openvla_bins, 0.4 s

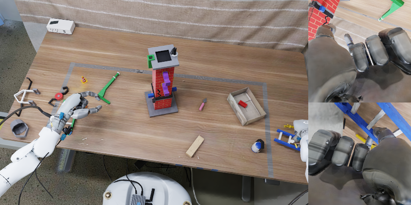R 622 154 1122, 32 55 77, -49 79 -36, 5, tips -43 -155 229, -43 -166 229, -20 -143 134, 1 -143 131, 21 -149 124. L -228 2 1062, 79 7 61, -26 -87 43, 25, tips -64 148 218, -64 181 219, -32 149 122, -11 151 120, 9 156 112. Camera 1116, 0 -48 -88

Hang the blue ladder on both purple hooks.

101 95 93 132 136 70 0 128 128 128 128 128 128 128 128 128 128 128 128 128 128 128 128 128 128 128 128 128 73 128 128 128 128 128 128 128 128 128 128 128 128 128 128 128
